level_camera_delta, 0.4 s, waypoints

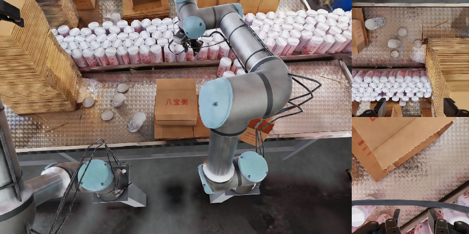R 59 760 769, 12 99 7, -81 6 58, 48. L -469 368 484, -2 86 50, -100 0 -5, 88. Camera 1020, -2 88 47, 100 2 0

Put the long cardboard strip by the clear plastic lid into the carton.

R306532508505473500499 L500500500500500500501
